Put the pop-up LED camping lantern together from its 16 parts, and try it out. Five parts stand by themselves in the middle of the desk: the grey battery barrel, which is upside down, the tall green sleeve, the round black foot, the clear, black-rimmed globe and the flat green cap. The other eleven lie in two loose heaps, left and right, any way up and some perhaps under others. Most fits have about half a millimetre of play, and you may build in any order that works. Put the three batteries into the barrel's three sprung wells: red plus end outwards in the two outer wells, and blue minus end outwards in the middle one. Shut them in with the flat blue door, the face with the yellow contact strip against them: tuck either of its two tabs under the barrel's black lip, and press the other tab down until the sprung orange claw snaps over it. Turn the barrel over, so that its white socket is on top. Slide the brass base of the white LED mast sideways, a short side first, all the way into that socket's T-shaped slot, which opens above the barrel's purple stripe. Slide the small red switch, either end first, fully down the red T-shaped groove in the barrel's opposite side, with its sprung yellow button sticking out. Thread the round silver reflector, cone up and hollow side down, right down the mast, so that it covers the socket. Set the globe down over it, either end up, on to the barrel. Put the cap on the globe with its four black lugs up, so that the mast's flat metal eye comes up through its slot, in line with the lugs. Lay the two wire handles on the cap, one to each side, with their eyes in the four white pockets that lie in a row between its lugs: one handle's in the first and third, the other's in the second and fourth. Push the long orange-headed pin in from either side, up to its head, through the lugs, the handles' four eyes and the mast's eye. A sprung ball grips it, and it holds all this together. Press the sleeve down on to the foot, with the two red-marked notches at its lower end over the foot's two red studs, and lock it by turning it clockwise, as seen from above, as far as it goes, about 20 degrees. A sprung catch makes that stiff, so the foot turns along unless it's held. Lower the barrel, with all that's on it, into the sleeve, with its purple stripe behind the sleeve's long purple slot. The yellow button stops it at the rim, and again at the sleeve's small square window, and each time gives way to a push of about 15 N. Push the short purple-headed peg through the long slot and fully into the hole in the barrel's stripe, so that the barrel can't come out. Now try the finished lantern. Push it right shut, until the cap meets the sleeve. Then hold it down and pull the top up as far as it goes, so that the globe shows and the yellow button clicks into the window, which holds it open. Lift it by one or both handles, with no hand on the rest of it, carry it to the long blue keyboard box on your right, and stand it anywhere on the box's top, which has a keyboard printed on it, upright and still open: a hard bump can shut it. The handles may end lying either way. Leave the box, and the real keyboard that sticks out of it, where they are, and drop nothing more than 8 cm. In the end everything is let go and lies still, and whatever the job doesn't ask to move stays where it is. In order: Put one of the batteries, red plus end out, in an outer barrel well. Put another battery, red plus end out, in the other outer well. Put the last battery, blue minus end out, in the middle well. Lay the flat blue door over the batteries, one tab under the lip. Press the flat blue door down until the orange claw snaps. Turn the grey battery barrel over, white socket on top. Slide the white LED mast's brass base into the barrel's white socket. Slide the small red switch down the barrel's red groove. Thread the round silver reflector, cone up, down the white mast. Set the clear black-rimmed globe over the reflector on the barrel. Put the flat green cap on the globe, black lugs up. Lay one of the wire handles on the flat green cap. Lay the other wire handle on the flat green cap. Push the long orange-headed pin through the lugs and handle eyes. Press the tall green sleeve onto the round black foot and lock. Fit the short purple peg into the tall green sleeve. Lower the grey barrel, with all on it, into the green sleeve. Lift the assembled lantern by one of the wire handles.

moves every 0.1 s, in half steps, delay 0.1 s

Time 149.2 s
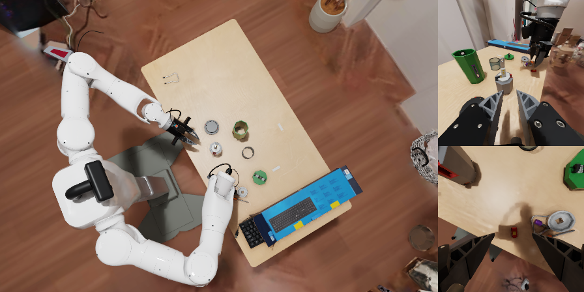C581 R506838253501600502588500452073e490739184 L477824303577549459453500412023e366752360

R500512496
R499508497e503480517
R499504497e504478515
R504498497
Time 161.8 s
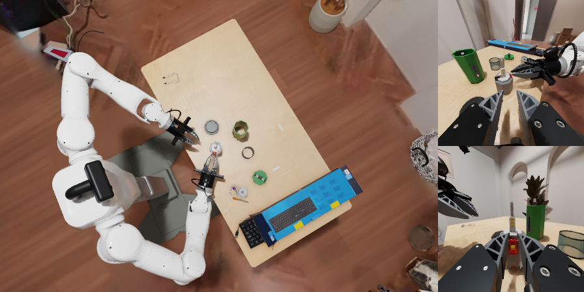C581 R497833292523498597597501477016e476775174 L477824303577549459453500412023e366752360

hold
hold
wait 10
R504472496497500501540 L506480496503512490540
R506444492495502502540 L513460493504524482540
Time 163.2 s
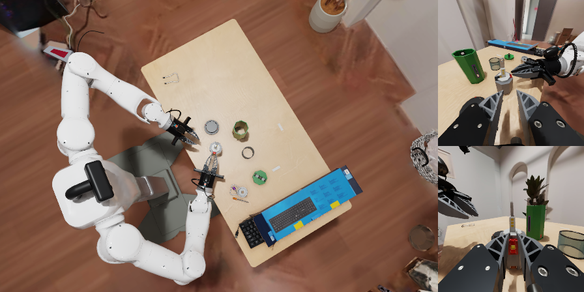C581 R496833291523499597597501477021e476774173 L477824303576548457451500413029e366752360

R525456472484510505540 L522452496507528477532
R536486455473516509520 L525450495507528477513
R541500445469518509508 L530458490505530476500
R538500447470518512500e480462450 L535462488505530476500
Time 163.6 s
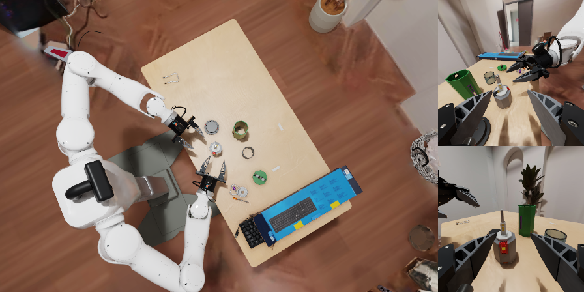C581 R502828285530515594595501469066e475765164 L480815301573539443435512425066e368752360

R538502447470518512500e479468456 L541472485507530477500
R539500448472518511500 L545472482507530477500
R539502448470518510500 L542484483505530476500
R541500449470518510500 L539492484505528476500
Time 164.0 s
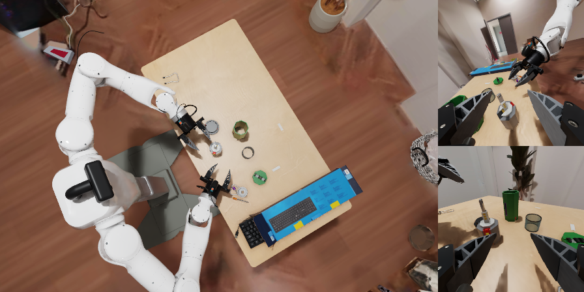C581 R509830273539539583590501457066e472758156 L487809297564529429423526442066e377754360

R538498450470516510500 L531508487506528479500
R541500449470518510500 L528514489506530479500
R541498449470518510500 L524524492506530479500
R540500451469516509500 L522528491505530476500e561542472
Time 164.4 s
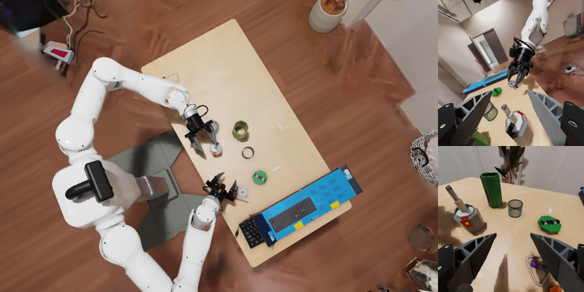C581 R517832262544561566584497446066e471753153 L493810294551523417418542461066e389759358

R543500450469518509500 L514520494504516487500e535532479
R540500451470518510500 L509508500
R526496475484510505500
R523496480487508504500e504508506
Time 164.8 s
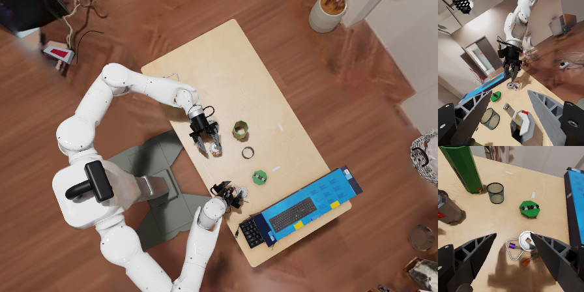C581 R523833252546576547578490439066e472751154 L495813294545521413418549470066e395763355

R523504471481510506500e506510510
R524502474484510505500
R514502485489506504500
R513504496495504502500
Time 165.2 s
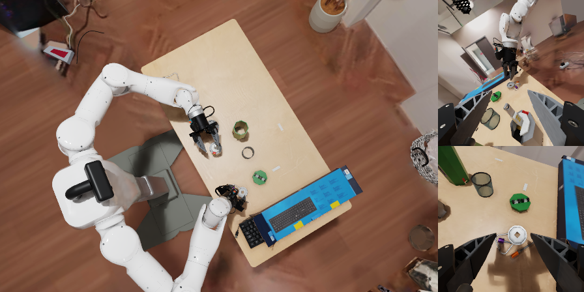C581 R528834246545582534575486435066e473752155 L495813294545521413418549470066e395763355

R510512498496502503500
R510514498497502501500
R508514497497502501500
R505514498495502502500
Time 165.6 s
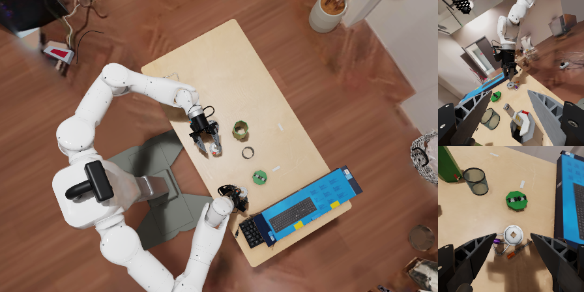C581 R530835245545584531574485434066e475753157 L495813294545521413418549470066e395763355

R506514496
R505514498497502501500 Le495512497
R504510497 Le495512497
R499506502
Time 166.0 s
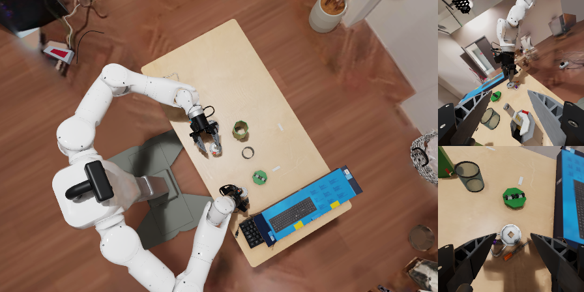C581 R532838244545585528573483433066e476753158 L495813294545521413418549470066e395764355

hold
hold
hold
hold
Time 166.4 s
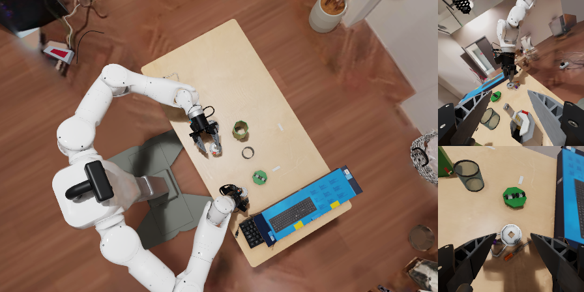C581 R532838244545585527573483433066e476754159 L495813293545521413418549470066e395764354

hold
hold
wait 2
R504516502498496499500
R505528503498494499500
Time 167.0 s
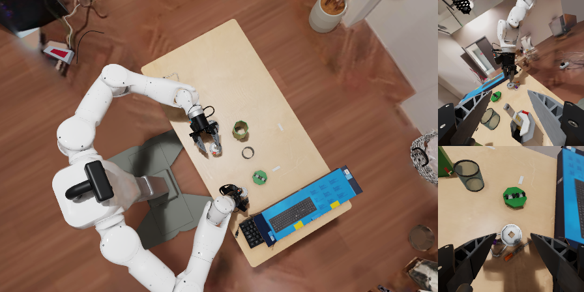C581 R532839244545585528573483434066e476754159 L495813294545521413418549470066e394765354

R502526501
R504520502498498499500
R503518504
R503518504498496499500
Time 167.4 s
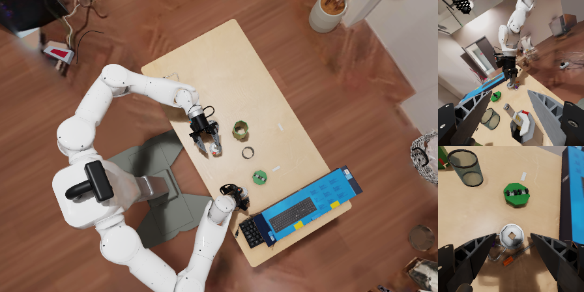C581 R533843244545585528574482436066e477755161 L495813294545521413418549470066e394765354

R502512501
R502510501
R504512502
R504514502
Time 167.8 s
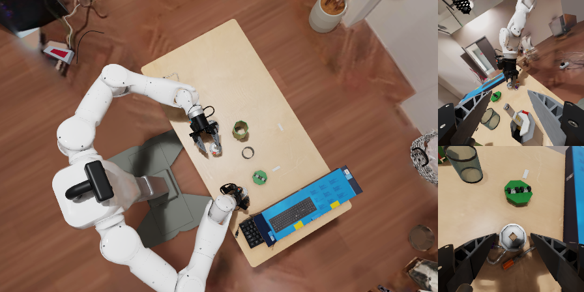C581 R533846245545585528575481437066e477757162 L495813294545521413418549470066e394765354

R504510502
R502506501
hold
hold
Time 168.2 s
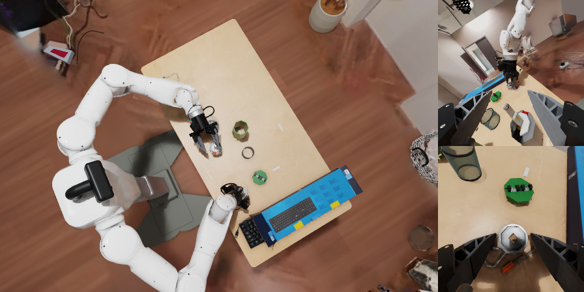C581 R534848245545585528575481437066e478757163 L495813294545521413418549470066e394765354

hold
hold
R500500500500500500471
R500500500500500500471
R500500500500500500482
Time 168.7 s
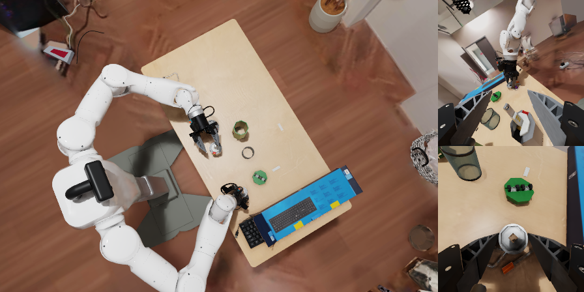C581 R534848245545585528575481437054e478757163 L495813294545521413418549470066e394765354

R500500500500500500487
R500500500500500500487
R500500500500500500487
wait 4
R499470502
R496440503504500502490
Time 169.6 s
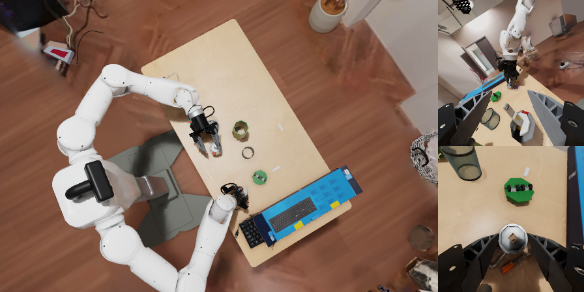C581 R533848245544585528575481437052e478757162 L495813294545521413418549470067e394765354

R505446503
R496466512513502509490
R479474523522504522490
R482470527529504523490
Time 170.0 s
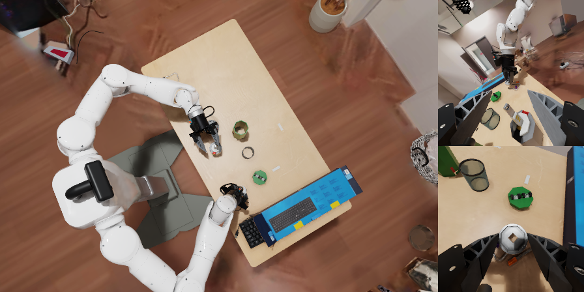C581 R531840247539586533576491436052e477754160 L495813294545521413418549470067e394765354

R485474526529504523490
R482480522528504525490
R483480525528506525490
R481482524528506525490
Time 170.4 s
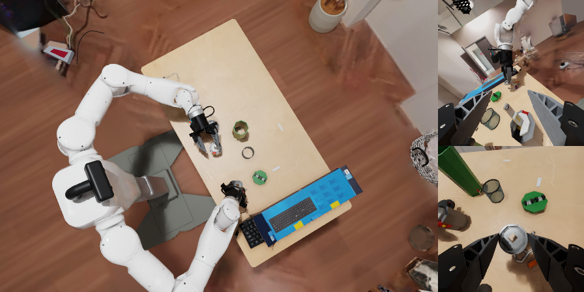C581 R526836253525583549575515435052e475753158 L495813294545521413418549470067e394765354

R481482524529504523490
R482482522529504523490
R482482522528504525490
R481482524528504525490e492518498
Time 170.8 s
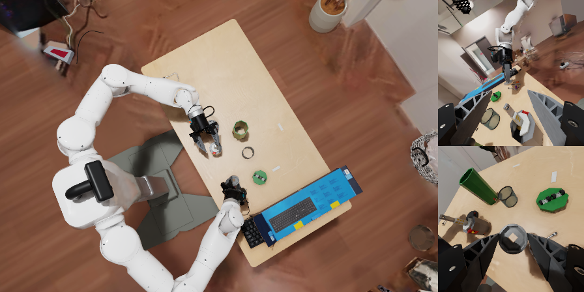C581 R520831260510574567567545440052e474754156 L495813294545521413418549470067e394765354

R483482525526504524490e494522499 Le497510496
R479482530528504525490 Le497510496
R479482530530504526490
R478484527528504525490
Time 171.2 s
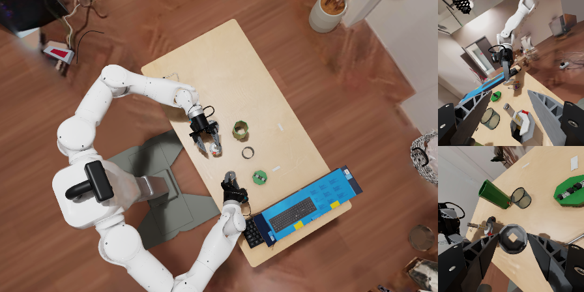C581 R516828266500559580555567450052e473757157 L495813294545521413418549470067e394766354

R479482528528504525490
R479482530528504525490
R479484528528504525490
R479482530528502525490
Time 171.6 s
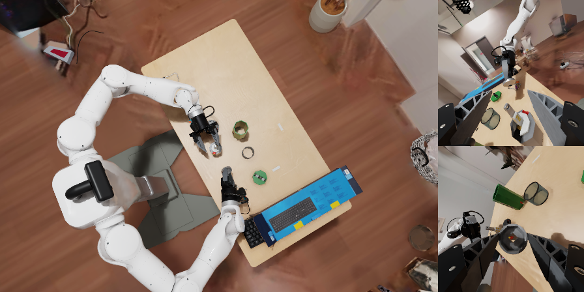C581 R512824271493544590542583463052e473760158 L495813294545521413418549470067e394766354

R479482528528502525490
R479482530530504526490
R478484527529504528490
R477484529527502527490
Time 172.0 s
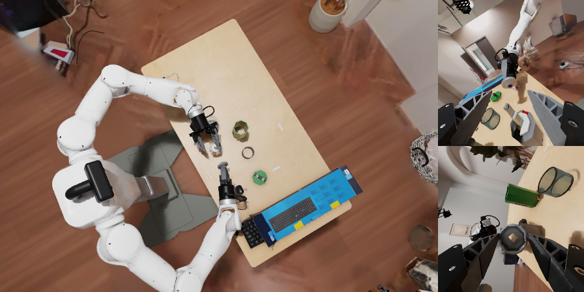C581 R506820278489519598522596484052e473766162 L495813294545521413418549470067e394766354

R479482530528502525490e489544521
R480484526526502524490e487544521
R485486521523504521490
R489488517519504516490
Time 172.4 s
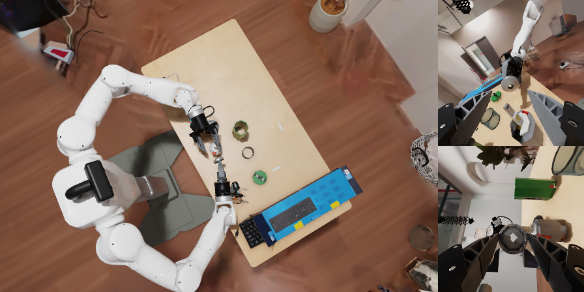C581 R502817283489499599505600502052e472774166 L495813294545521413418549470067e394766354

R493494510509502509490
R496494509508500506490
R496490509510500507490
R492492512511502510490
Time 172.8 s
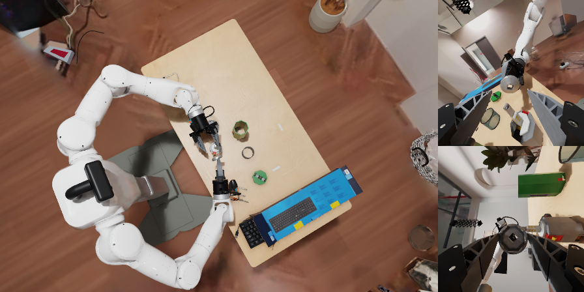C581 R500815285490490599498599510052e471777168 L495813294545521413418549470067e394766354

R493492510511502510490 Le497510496
R493492510511502510490 Le497510496
R496492507509500509490
R500496504504500504490
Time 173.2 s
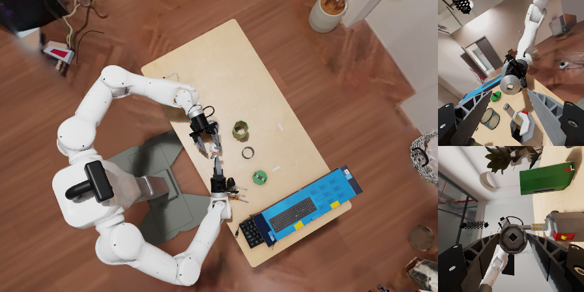C581 R498814287492482598492598517052e470780170 L495813294545521413418549470067e393767354

R504498502
hold
hold
R502496501
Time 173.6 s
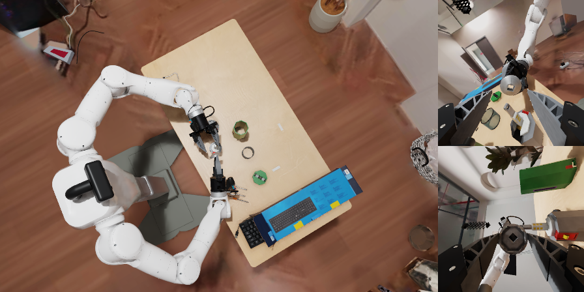C581 R498814287492481598490598518052e470780171 L495813294545521413418549470067e393767354

hold
hold
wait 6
L506504487496502500500
L512506477492506498500
